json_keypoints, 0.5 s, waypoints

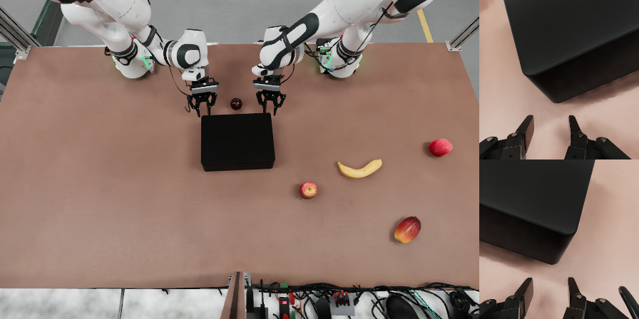R 274 -156 39, 58 1 -82, 32 -92 22, 45. L 265 157 37, 57 1 -82, -30 -93 -22, 45. Camera 854 23 1043, -33 -1 -94, 0 100 -1
{"right": {"points": [204.4, -157.2, 137.3, 263.2, -126.2, 32.3, 284.1, -185.7, 46.4]}, "left": {"points": [196.5, 156.0, 136.3, 255.1, 127.2, 30.5, 274.1, 187.3, 44.4]}}

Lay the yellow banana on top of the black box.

{"right": {"points": [224.5, -137.8, 254.8, 259.8, -154.1, 136.8, 277.0, -208.3, 166.9]}, "left": {"points": [220.1, 169.0, 243.3, 248.3, 168.9, 117.6, 288.7, 241.1, 161.5]}}
